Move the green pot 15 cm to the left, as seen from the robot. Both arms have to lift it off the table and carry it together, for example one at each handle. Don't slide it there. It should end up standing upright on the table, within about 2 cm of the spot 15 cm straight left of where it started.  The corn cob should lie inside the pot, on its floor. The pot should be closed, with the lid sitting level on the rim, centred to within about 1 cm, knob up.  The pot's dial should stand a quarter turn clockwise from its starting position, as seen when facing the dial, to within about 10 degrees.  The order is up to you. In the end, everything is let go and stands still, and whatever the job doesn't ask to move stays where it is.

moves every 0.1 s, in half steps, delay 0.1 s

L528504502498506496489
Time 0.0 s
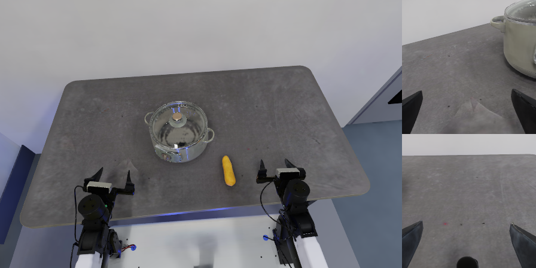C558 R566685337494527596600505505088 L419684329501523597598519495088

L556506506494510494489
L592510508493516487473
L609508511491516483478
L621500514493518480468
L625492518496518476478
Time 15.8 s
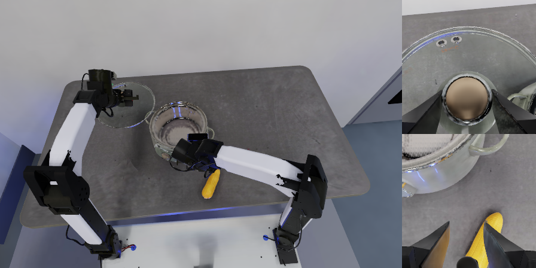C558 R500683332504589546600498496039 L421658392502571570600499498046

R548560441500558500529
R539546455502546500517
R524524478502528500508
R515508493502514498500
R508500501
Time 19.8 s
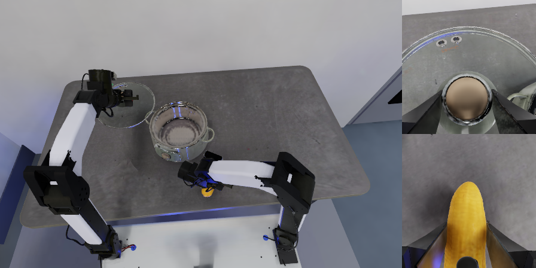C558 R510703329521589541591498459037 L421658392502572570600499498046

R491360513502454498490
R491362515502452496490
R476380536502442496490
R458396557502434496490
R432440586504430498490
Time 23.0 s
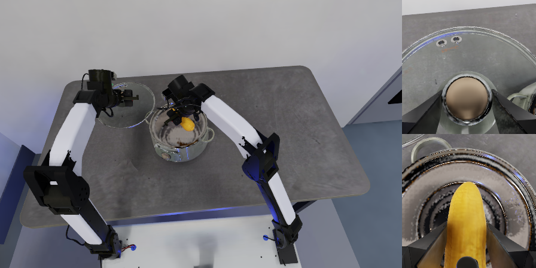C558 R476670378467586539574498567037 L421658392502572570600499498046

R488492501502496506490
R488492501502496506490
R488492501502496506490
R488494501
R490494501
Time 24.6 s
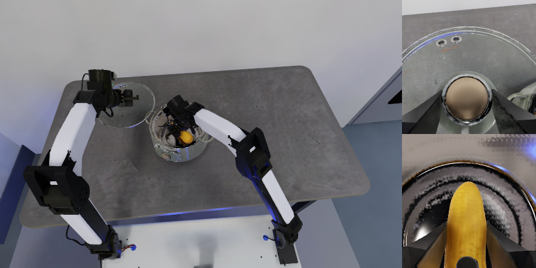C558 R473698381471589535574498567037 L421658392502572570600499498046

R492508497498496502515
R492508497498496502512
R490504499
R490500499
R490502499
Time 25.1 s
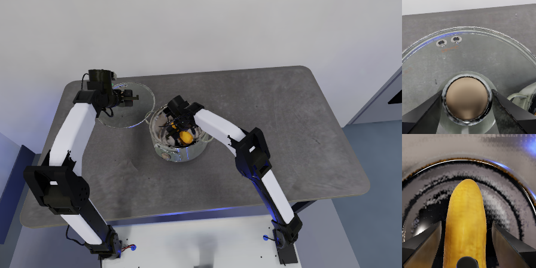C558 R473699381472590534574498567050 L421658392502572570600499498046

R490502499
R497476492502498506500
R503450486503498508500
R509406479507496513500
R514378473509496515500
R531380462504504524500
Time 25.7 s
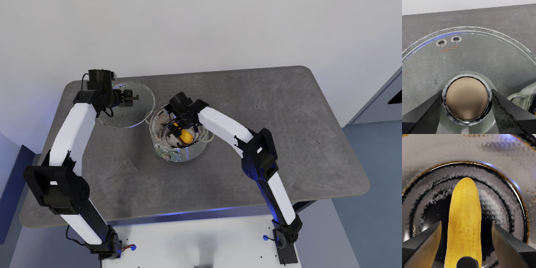C558 R476688378469588537574498567050 L421658392502572570600499498046

R543392455500512536500
R551428459493524550500 L524502498500506500490
R550452469492530560500 L549506493500510500490
R548466471490532565500 L587510488500520498490
R544464473489532567500 L613510484498526498490
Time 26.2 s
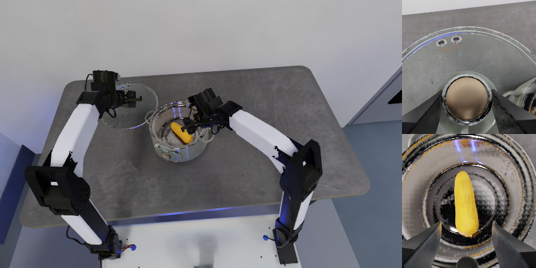C558 R491671368453578541582522553050 L427659392504572570600500494046

R540466475491534570500 L626510478498530498490
R540472477491534568500 L628510475498530498490
R538482478491532568500 L624510468498530498490
R535488482493532568500 L623508466500528498490
R533498484494532566500 L606510467500526498490
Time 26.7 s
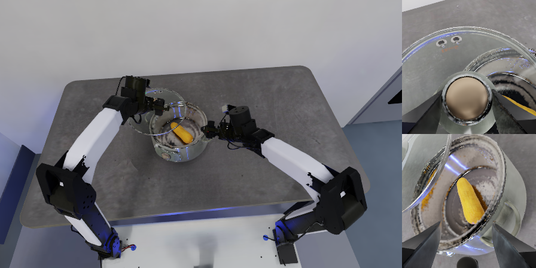C558 R504671361435555553573564523050 L456661386521572566596499471046

R531502486496532566500 L592514470500522498490
R529510488496532566500 L570522477500516498490
R527516488495532568500 L551532481500512500490
R529518490496534566500 L525524492
R531518492498534566500 L508510499
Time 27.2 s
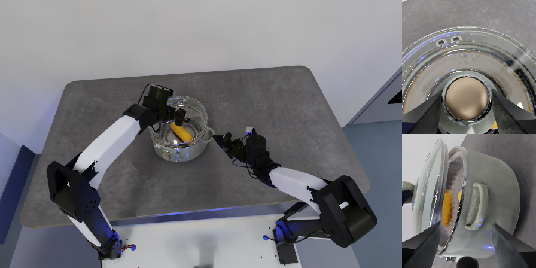C558 R513681356433531568540592497050 L475666379532572561590499456046

R524506494500528554500 L502502504
R517494493505520546500 L502502504
R506482496508510529500 L500504502
R502478496507502515500 L500504502
R498478496508498507500 L500504502
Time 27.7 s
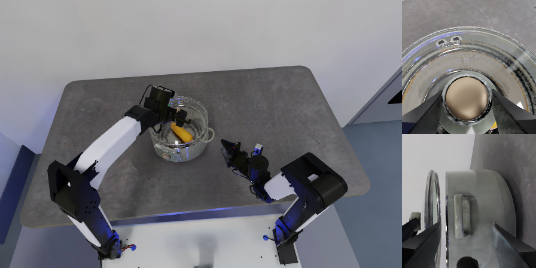C558 R518686355441515580508599488050 L475666379532572562589499455046

R496488494506496502500 L500504502
R496490494504496502500 L500504502
R496490494 L500504502
R496490494 L500504502
R494492494 L500504502
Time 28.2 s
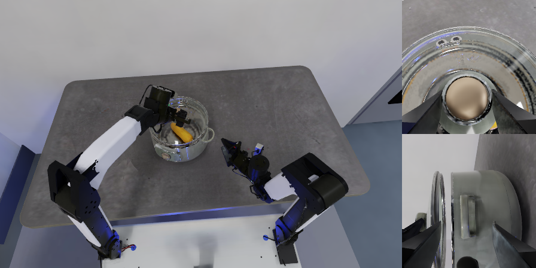C558 R518685355441513580507599489050 L475666379532572562589499455046

R496492494
R496492494
R494492494
R494492494
R496492494
R496492494
R496492494
R496492494
R496492494
R496492494
R496492494
R496492496
R496492496
R496492496
R496492496
R496494496
R496494496
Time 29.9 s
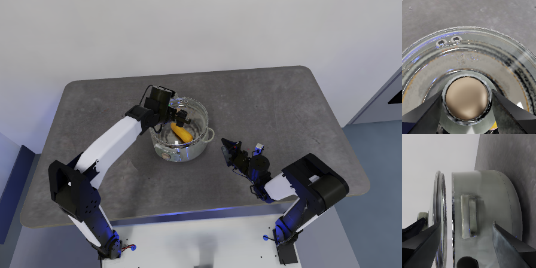C558 R518685355441512580506599490050 L475666379532572561589499455046

R498496498
hold
hold
L502512500
L504526502
L502530502
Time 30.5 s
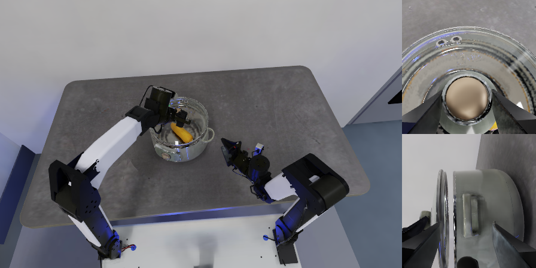C558 R518684355441512580506599490050 L475669379532572561589499455046

L500524502
L498526498498500500490
L498532494496500502490
L497544488492500505490
L493560482487500507490
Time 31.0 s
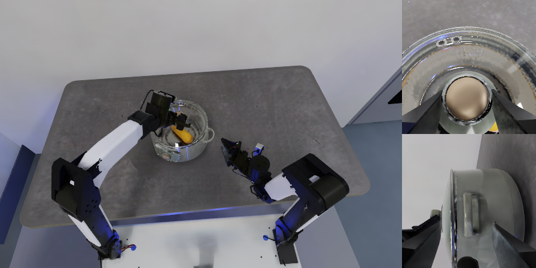C558 R518684355440511579506599490050 L475672380532571563590499456046

L493558482485500507490
L493556482485500507490
L495534486487500507524
L497510490490500505524
L497514490490500505520
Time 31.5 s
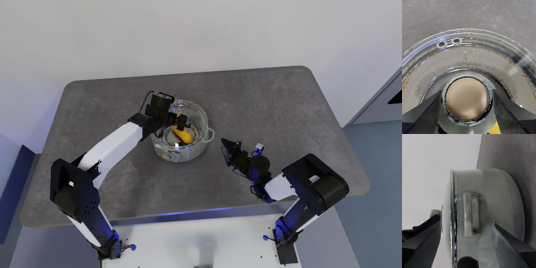C558 R518684355440511579506599490050 L475673380532570564590499456065

L497516486490500505500
L488502469488500505500
L481476457488502505500
L451462451487496487500
L425466451484490469500
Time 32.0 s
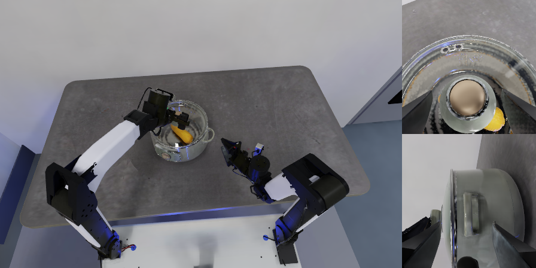C558 R518684355440511579506599490050 L473663377534567565590497456068

L404502465477484452495
L405528478478484440495
L409540486478484434494
L413532486481484431500
L421528489483484429495
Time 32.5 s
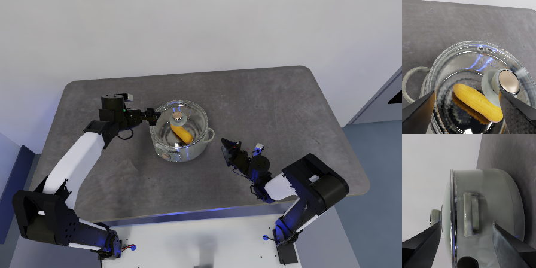C558 R518684355440511579506599490050 L448662375551552569584453474061

L427532489483486429500
L444544492483486429500
L460554495483484427500
L480570501481484427495
L492574503483484425495
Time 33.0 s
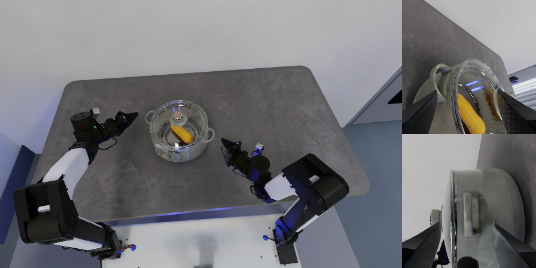C558 R518684355440511579506599490050 L433670376560525576550414489056

L498578504485482427494
L498574504485482427500
L496560504488484439500
L496552502487486451500
L500534498490492471500
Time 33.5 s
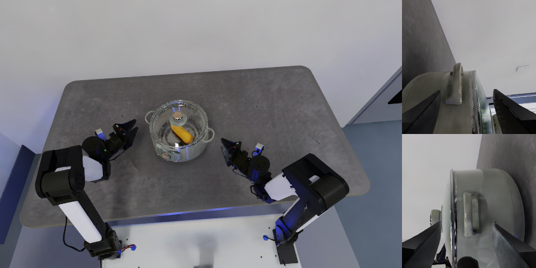C558 R518684355440511579506599490050 L432683378556501583508400496051

L500526496489498487500
L502524496486500495500
L502532494484500497500
L502532494484500497500
L502532494486500497500
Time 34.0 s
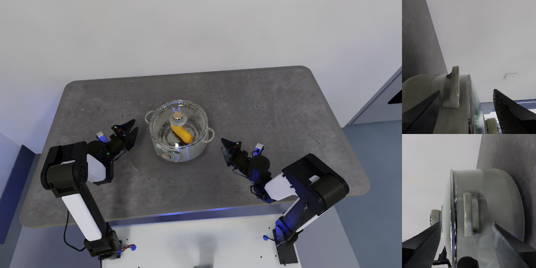C558 R518684355440511579506599490050 L431682379553496584500400495051

L502532494486502497500
L502532494486502497500
L504534494484502497500
L504532494484502497500
L504532494484502497500
L504532494484502497500
L504532494486502499500
L504532494486502499500
L504532494486502499500
L502532494486500499500
L504532494486502499500
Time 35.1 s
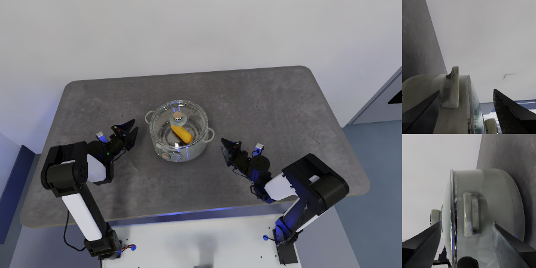C558 R518684355440511579506599490050 L431683379553496585499400496051

L502526496488502499500
L502522496490500499500
L504522496490502499500
L502520496492502499500
L502520496492500499500
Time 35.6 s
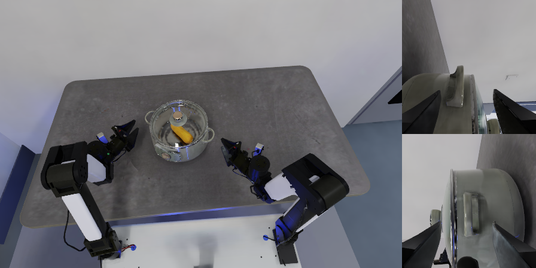C558 R518684355440511579506599490050 L431684379553497585499400498051

L504520496492502499500
L502520496492502499500
L502520496492500499500
R485504515500502500500 L515524515490504499500
R470508532502506500500 L528530536488506499500
R461508549502506500494 L541532553486506499494
R460506559502506500494 L544534559486504499494
R469506550500504500489 L535532548486502499489
R478510535498502498492 L524530534488500499491
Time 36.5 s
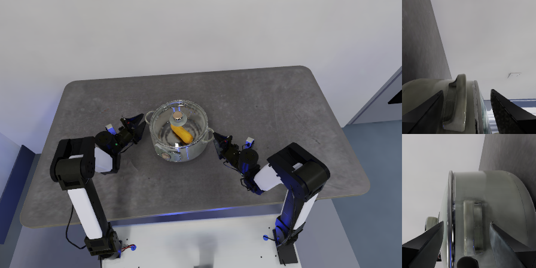C558 R509685365442510581506600492042 L440685390557499582498400499042

R491510517496502498460 L511526517490500499460
R497508508498502498462 L504526506490498499462
R500506502498502498476 L500526500490500499477
R500502502500502500489 L500518500492500499488
R500504504498502500489 L500518498490500499488
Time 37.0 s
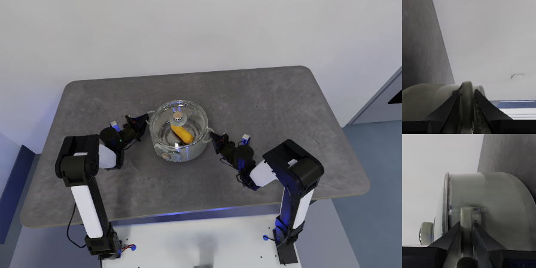C558 R508686367442511581507599491012 L441686392557499582499400500012

R500502504498502500489 L500520498490500497488
R500482502508502501490 L500500498498500498490
R500462502516502501490 L500480498508500501490
R502434504526500502490 L500456498516500501490
R500408504536500504490 L502432498524500502490
R500390504534500508490 L500416500524500500490
R500376506531500512490 L500400500524500500490
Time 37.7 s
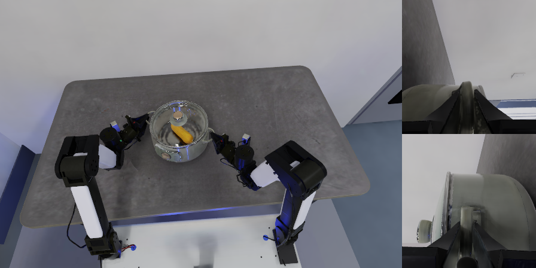C558 R508685366443512581511599494011 L441686392557499582500400499012

R498370506531500514490 L500394500524500500490
R495372508529500514490 L500396502522500501490
R495392510527500514490 L500418502520500501490
R497408510527502516490 L500434502520500501490
R497418508525502516490 L500444502520500501490
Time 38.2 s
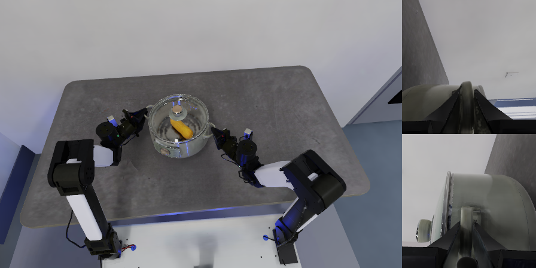C558 R508676366442510581512599496011 L442676392557498582500400498012

R497416508527500516490 L500444502520500501490
R495416508527500516490 L500442502520500499490
R495414508527500516490 L500440502522500499490
R497414508527502516490 L500440502522500499490
R497414508527500516490 L500440502522500501490
R476414506527500516490 L480440501522500501490
R456414503527500518490 L460440497522500499490
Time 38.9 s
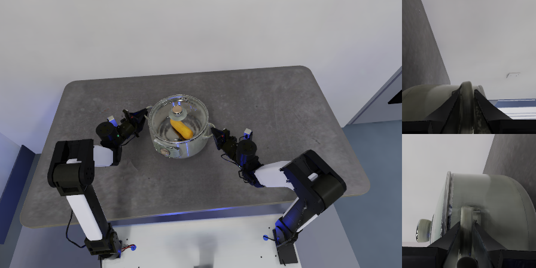C558 R508677366443512581513599495011 L441677392557499582500400499012

R428414501527500520490 L432440495522500499490
R416414502527502522490 L420440493524500500490
R408414500526502524490 L412440492522500499490
R408416500524502526490 L412444494522500499490
R410420500522502526490 L412448494520500499490
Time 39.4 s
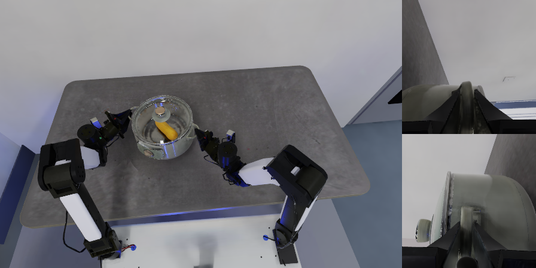C558 R488676365442509581512599498011 L421676390556497583499400496012

R412422498520502527490 L414452494518500499490
R426436499518502527490 L428466495516500501490
R438448500516502525490 L442482496516500501490
R460454501516502525490 L462490499514500501490
R472454502516502525490 L474490500514500503490
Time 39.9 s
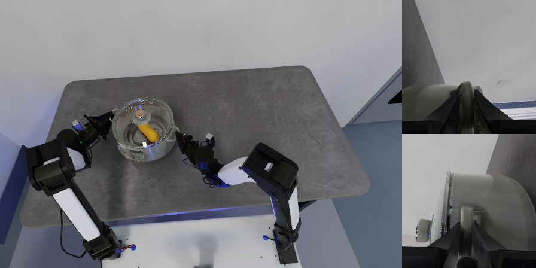C558 R472681363442507581512599499011 L405679388556494583497400495012

R486448505516502525490 L488484503514500503490
R492448505516502525490 L494484502514500503490
R498466504507502520490 L498504502502500502490
R500482502497502516490 L500526502490500501490
R500500502489502511490 L500544502480500501490
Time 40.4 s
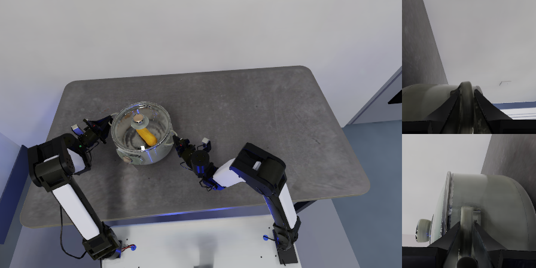C558 R470686363442509581511599496011 L404685388556497583497400498012

R500514500485502507490 L500558500474500500490
R502514502488502505490 L500550500476502496490
R504512502492502503490 L502542498478500493490
R506508504494502502540 L502538496479500491540
R506506504494504502540 L502536496479500489540
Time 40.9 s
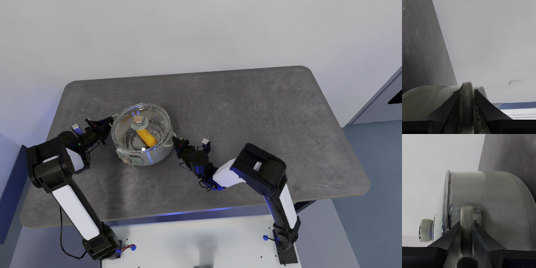C558 R470686362441510580508599493019 L403687389557501582501400501020

R504506504496502500540 L502532496483500491540
R502506504498502500527 L502522496488500495526
R511504489498502500513 L493522482490500495512
R522502473498502500505 L482520467490500495500
R535496454 L469512448494500496500
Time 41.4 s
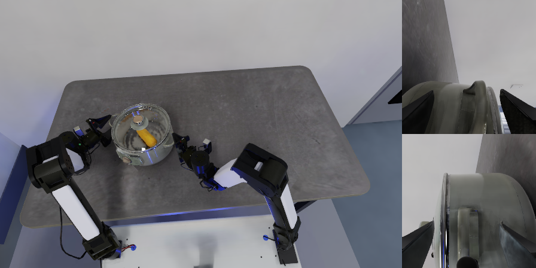C558 R472687360442512580508599491065 L402690386556504583498400507065

R542492445 L462504435498502498500
R537492452 L470498442500504498500
R531494462 L479494452502504498500
R517498481 L494502472
R508500495 L505508486496504496500
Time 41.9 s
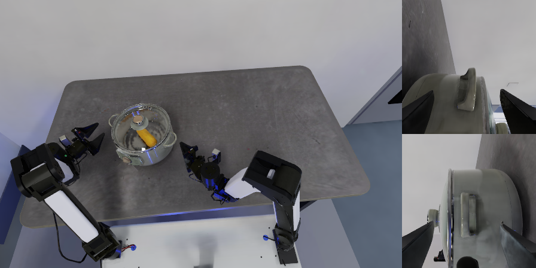C558 R479685350442511580508599492066 L393687376555502583500400502065

L506512494492502493500
L506512494492502493500
L506512494492502493500
L506512494492502495500
L506512494494502496500
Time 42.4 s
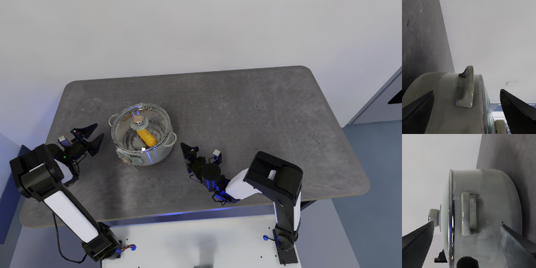C558 R480685350442511581507599491066 L393687375555501583499400502065

L506514494492502495500
L506516494492502493500
L506516494492502493500
L506516494492502493500
L506518494492502493500
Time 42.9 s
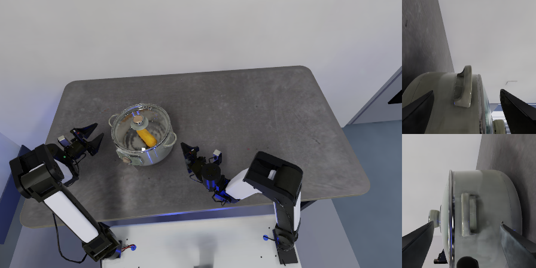C558 R480685350442511581507599491066 L393686375555501583500400501065

L506518496492502493500
L506518496492502493500
L506518496492502493500
L504516496492502495500
L504516494492502495500
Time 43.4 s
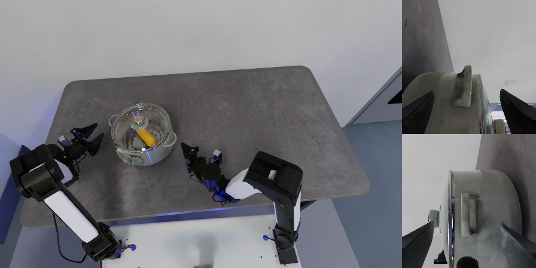C558 R480685350442511581507599491066 L394687375555501583500400501065

L506516494492502495500
L506516496492502495500
L506516496492502493500
L504514496492502493500
L504514494492502495500
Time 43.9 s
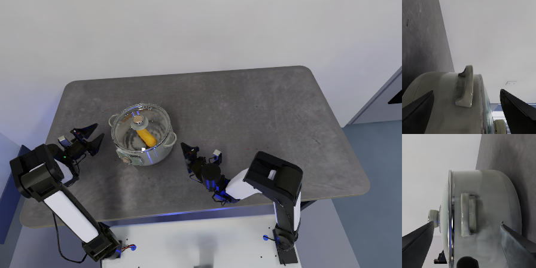C558 R480685350442511581507599491066 L394687375555501583499400501065

L504516496492502495500
L506514496492502495500
L506512496494502496500
L504514496494502496500
L504514496494502496500
